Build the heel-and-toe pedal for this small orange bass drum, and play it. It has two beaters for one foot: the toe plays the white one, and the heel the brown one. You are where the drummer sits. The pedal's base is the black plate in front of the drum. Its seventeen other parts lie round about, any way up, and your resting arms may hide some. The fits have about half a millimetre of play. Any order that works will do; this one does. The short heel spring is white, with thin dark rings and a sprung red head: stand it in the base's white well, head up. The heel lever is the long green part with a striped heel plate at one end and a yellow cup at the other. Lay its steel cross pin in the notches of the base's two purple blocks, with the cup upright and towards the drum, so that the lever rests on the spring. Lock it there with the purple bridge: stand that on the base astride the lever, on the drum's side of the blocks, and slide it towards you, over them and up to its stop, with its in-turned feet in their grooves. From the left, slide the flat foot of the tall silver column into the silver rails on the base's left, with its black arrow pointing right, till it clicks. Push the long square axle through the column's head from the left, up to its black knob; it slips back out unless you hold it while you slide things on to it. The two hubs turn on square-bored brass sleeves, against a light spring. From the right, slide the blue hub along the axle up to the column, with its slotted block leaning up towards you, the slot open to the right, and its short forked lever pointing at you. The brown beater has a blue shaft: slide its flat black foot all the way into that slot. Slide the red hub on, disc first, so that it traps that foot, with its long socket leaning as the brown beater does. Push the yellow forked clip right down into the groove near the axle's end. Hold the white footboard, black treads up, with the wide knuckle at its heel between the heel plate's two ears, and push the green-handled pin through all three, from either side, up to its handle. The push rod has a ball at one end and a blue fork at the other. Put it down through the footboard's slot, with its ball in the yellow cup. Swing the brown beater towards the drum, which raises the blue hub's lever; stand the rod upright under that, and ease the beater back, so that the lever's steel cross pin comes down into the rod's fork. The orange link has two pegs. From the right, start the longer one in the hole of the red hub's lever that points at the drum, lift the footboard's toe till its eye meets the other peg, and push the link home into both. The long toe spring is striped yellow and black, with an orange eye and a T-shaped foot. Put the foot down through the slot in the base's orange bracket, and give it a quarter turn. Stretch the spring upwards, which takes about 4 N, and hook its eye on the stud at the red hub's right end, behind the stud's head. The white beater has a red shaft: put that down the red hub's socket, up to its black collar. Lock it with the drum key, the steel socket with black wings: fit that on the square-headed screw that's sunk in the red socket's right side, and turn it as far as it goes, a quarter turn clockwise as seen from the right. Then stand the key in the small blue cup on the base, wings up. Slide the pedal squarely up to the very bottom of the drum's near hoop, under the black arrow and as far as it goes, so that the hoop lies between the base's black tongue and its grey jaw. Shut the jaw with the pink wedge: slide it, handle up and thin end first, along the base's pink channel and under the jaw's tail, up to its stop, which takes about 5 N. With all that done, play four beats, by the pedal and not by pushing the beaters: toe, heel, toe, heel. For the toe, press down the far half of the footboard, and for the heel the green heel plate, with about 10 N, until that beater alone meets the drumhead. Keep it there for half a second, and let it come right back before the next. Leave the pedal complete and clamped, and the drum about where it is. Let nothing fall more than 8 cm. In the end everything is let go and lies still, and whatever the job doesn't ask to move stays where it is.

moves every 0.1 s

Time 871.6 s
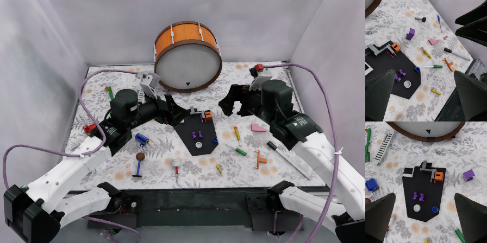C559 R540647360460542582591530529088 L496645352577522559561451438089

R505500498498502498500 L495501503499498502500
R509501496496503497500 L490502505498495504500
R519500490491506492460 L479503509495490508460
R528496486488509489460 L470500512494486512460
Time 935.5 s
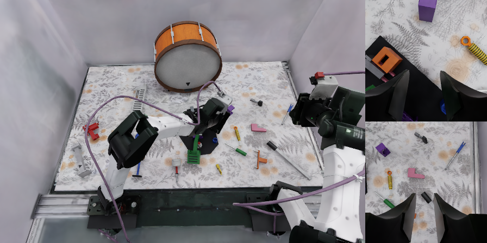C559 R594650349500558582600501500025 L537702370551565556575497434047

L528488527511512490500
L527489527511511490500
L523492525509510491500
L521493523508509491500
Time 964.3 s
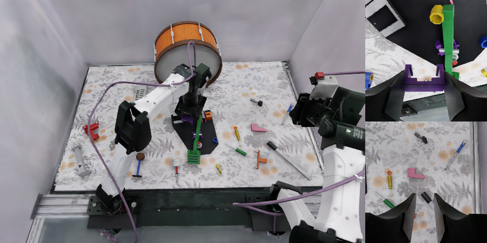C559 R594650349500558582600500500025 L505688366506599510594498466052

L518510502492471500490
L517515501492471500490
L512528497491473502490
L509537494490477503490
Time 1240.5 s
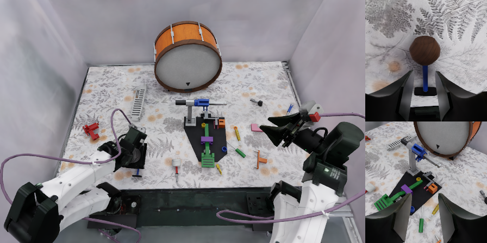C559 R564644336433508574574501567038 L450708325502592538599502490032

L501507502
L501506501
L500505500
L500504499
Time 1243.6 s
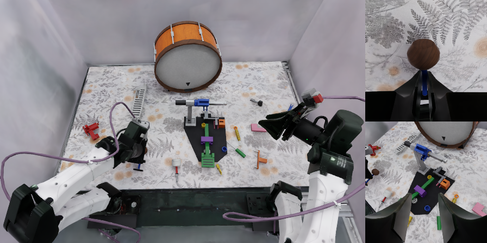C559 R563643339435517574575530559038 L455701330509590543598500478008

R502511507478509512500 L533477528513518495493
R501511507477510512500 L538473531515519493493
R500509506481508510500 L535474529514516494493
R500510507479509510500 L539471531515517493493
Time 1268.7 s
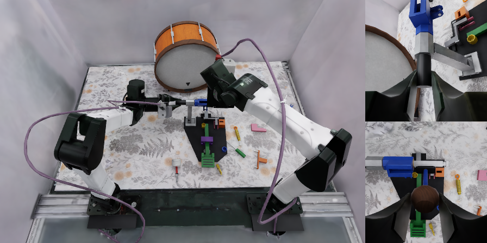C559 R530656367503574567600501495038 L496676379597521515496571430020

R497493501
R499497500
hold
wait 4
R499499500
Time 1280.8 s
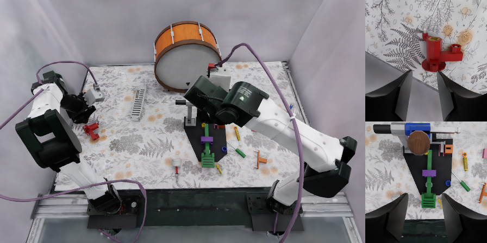C559 R521645345501573568600502496049 L391689370519594527553513416037

L486502486493499503500
L487501487493499503500
L486500487494499502500
L487501488494499502500
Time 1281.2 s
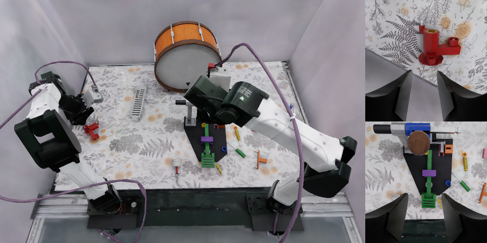C559 R521645345501573568600502496049 L389688368517596524554511417037

L489502490495500502500
L491502493496501502500
L493502494496501501500
L493502495496501501500
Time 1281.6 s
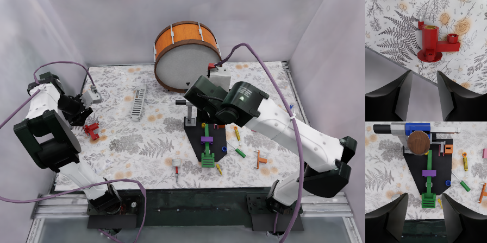C559 R521645345501573568600502496049 L388688367517596523555510417037

L493502495496501501500
L494502496497501501500
L496502496
L498500498
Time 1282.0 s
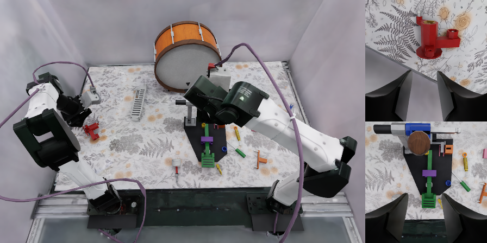C559 R521645345501573568600502496049 L387689366516597520554508416037

hold
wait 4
L501501502
L502502503500501500500
L503505503
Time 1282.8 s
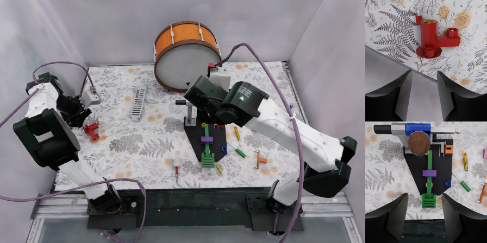C559 R521645345501573568600502496049 L387689366516597519554508416037

L503507503
L503506503
L504508503
L505512502
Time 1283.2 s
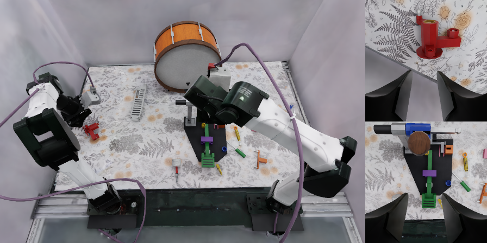C559 R521645345501573568600502496049 L386689366516597520554508416037

L506512502
L507515500499500500500
L508516500
L508516500
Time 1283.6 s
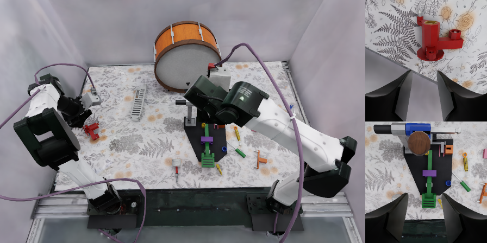C559 R521645345501573568600502496049 L386691366515597520554509416037

L508515500
L509515501
L509515500
L509516500499500500500
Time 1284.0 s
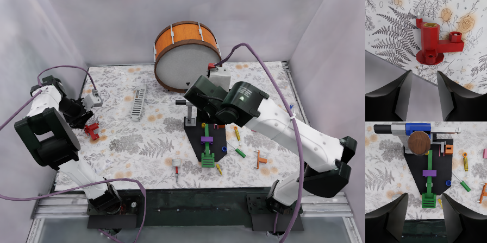C559 R521645345501573568600502496049 L387693366515597520553509416037

L509516500
L509515500
L509515500
L508515500499499500500
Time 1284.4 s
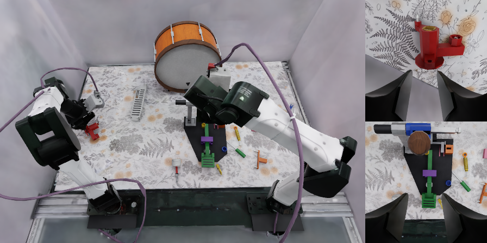C559 R521645345501573568600502496049 L387696366514597520553510416037

L508514500
L508513500
L509512500
L508511499
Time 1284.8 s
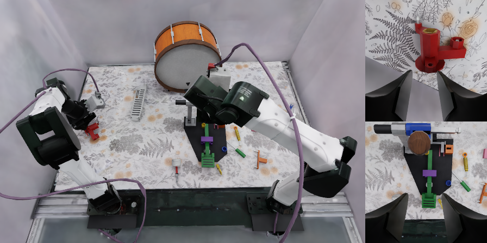C559 R521645345501573568600502496049 L387697367514597520553510416037

L508510498
L508509498
L508509498
L508509497
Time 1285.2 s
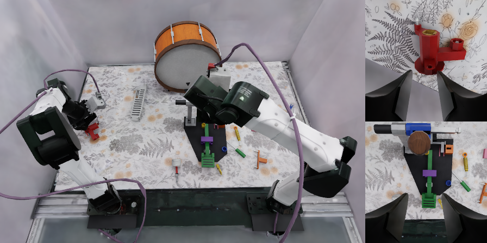C559 R521645345501573568600502496049 L388698367514597520553509416037

L507507498
L504503499
hold
hold
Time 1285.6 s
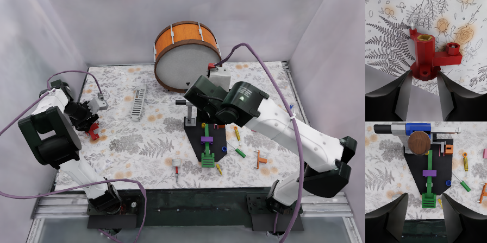C559 R521645345501573568600502496049 L389700366515597519554508416037

hold
hold
L500499500500500501462
L500499500500500500462
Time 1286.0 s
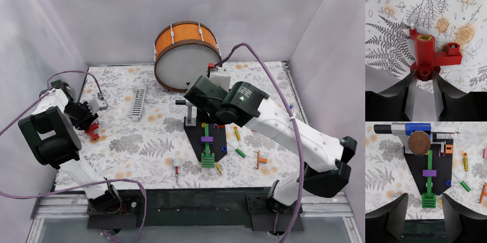C559 R521645345501573568600502496049 L389700366514597519554508416020

L500499500500500500477
L500499500500500500485
L500499500500500500485
L500499500500500500485
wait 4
R497503498499500503500 L500495501
R493506496499499506500 L500491502
R486513492497500513500 L500481503
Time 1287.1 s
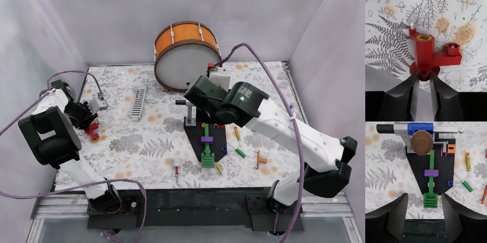C559 R520645345499573568600505497049 L390700366514597518554508416016

R481520489496501518500 L501471503
R472525488495502523500 L512463505502500500490
R464527490494503527500 L522461505504500500490
R459526492494502527500 L536466502504500499490
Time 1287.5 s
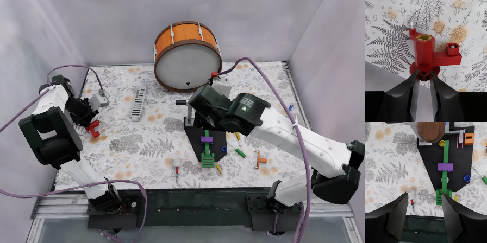C559 R515652342487575565598521495049 L394694367515597517553507415016

R458525493494502525500 L543468500505499498490
R458521494495501524500 L544473499506498497490
R461519493495501523500 L545481495505497496490
R463518492495500523500 L546486492504496495490
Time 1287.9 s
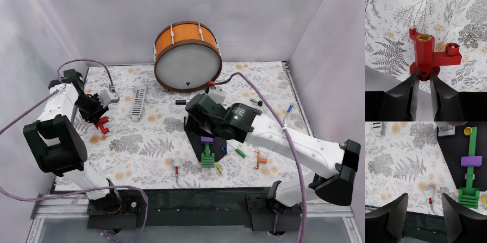C559 R506660341474575561592538492049 L407687366516597520552509415016

R465516491495500523500 L546487493504496494490
R467515490494500523500 L546486492505496493490
R468514489494500523500 L546486493507496493490
R469514488494499522500 L546486492507496492490
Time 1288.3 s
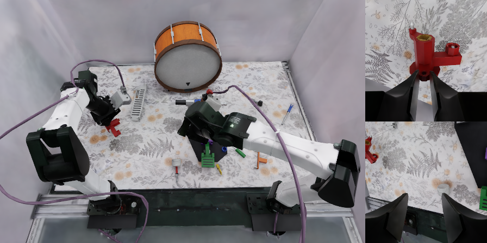C559 R499667339461572557584553490049 L421685362518596521553508416016

R471513486493499522500 L547487491507497491490
R472511485493498522500 L547487490507497490490
R473510485493498523500 L546489489506497490490
R473510485493498523500 L546490486506497489490
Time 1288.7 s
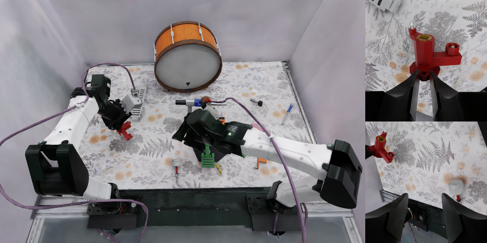C559 R494672336451569553576564487049 L432683357522595523554508416016

R472510485493497523500 L545490485506497489490
R471509486493497522500 L544491483505497488490
R471509487493497521500 L543491481505497488490
R471511488492496520500 L543492480504498487490
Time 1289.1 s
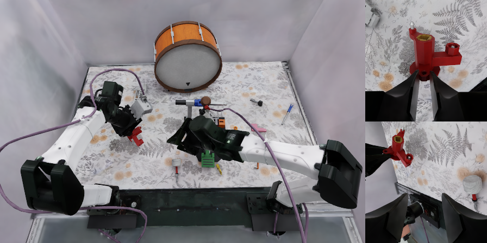C559 R487676333437561548562577484049 L446682348529593525555505417016

R472517488492496518500 L542493479503498487490
R478517489492496514500 L541493478503498486490
R483512490494497511500 L538494479502498486490
R486506491496497509500 L533495481502498486490
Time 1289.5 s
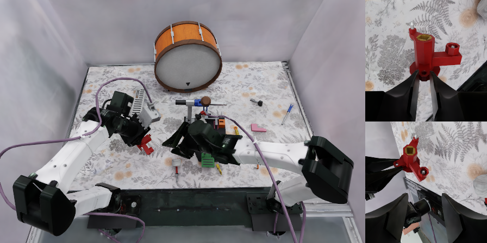C559 R482679332430556544554582481049 L456682338535590524555501417016

R490504492497498508500 L527494488502498488490
R493508492497498505500 L523494492502498489490
R496511492496498502500 L521494494502499490490
R497511493497498501500 L520494495502500490490
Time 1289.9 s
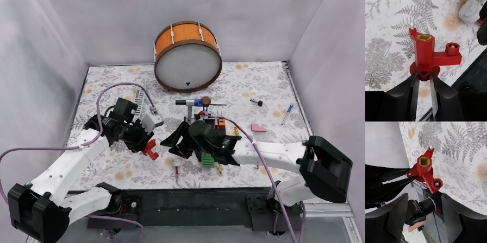C559 R481678332427553543550585481049 L460683333540589524557497418016

R498511493497498501500 L518494496503500491490
R498510493497499500500 L517494498503501491490
R499510494497499500500 L516494498503501492490
R499507495 L516494499503501492490
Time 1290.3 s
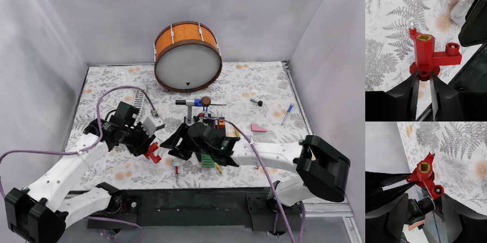C559 R480680330426553541550584480049 L462683330542588523557495418016

R500503498 L516494499503501492490
L515494500503501492490
L513493503503501493490
L511493505503501493490
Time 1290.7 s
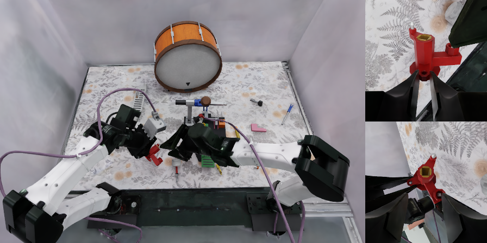C559 R480681330426553541549585479049 L464683328543587523557493418016

L511493506503501494490
L510493506503501494490
L510493506504501494490
L509493506504501494490
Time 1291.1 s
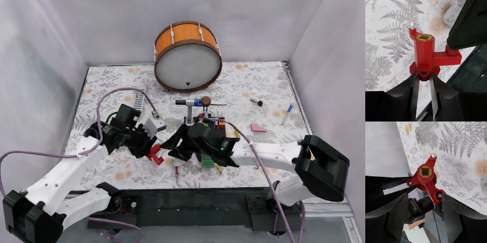C559 R480681330426553541549585479049 L465683329545586524557493418016

L507495505503501496490
L504497503501501498490
hold
hold
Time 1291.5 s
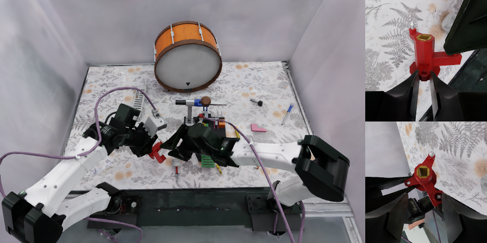C559 R480681330426553541549585479049 L466681329548584525556493417016

hold
hold
hold
hold
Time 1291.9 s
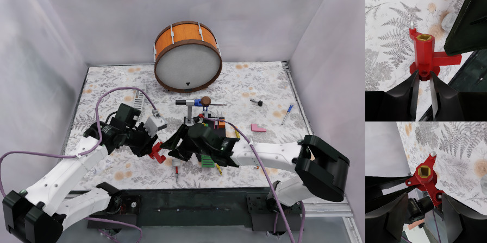C559 R480681330426553541549585479049 L467682329548584524556492417016

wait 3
R499500500
R499501500
R496502501
R494503503
R494503503
R492501504
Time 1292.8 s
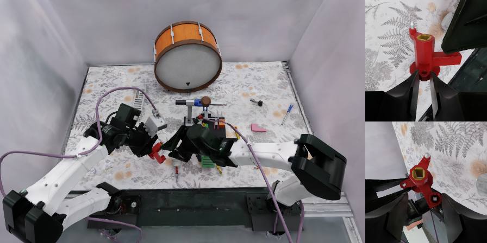C559 R480684330427555540551583478049 L466682329548584524556492417016

R489497506
R489494506502500503500
R487493507502500503500
R486491508503500504500
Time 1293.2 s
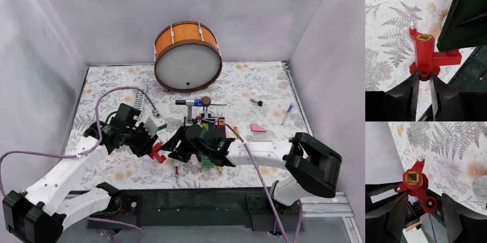C559 R479686330428557539552582478049 L466682329548584524556492417016

R486490508503500504500
R486491508503500504500
R486491508503500503500
R486490508503500504500
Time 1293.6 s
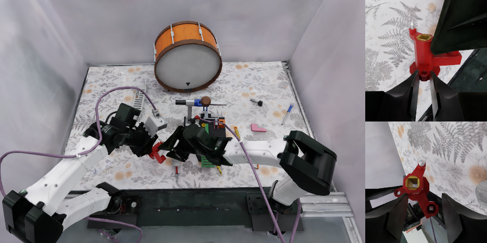C559 R477687331427556539552583478049 L466682329548584524556492417016

R486491508503500503500
R486492508503500503500
R487492508503500503500
R487493508503500503500
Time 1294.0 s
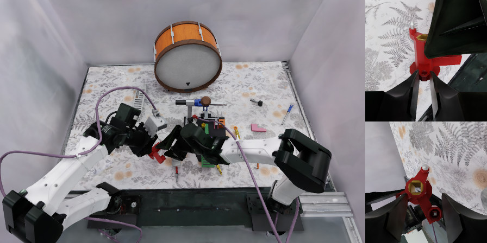C559 R475687332427556539552583478049 L466682329548584524556492417016

R487494508503501503500
R488494508503501502500
R490494508503501502500
R491494508503501502500
